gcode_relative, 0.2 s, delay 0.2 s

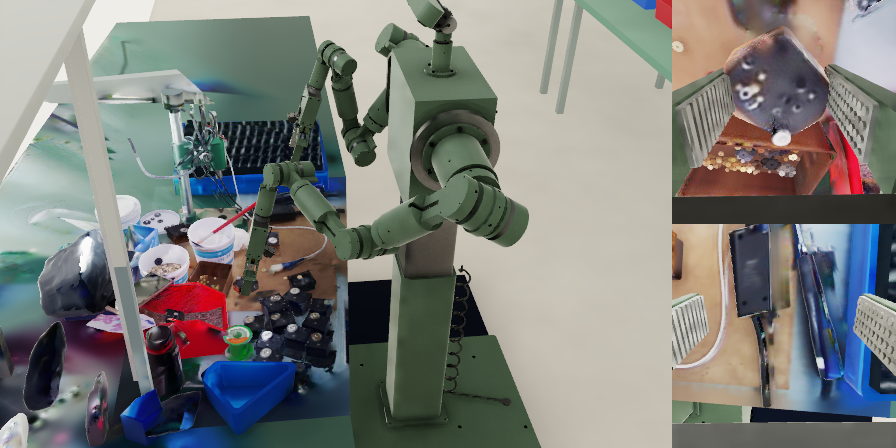R 372 -438 202, 31 -1 -95, -1 -100 1, 85. L 522 -15 55, 24 -2 -97, 8 100 0, 53. Base. Head 0 55. Camera 440 1522 1288, -8 -82 -56, -99 10 0

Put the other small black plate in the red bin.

T2 G91 G1 X0.2 Y0.1 Z1.7 A0.0 B0.0 C0.0 S45.5
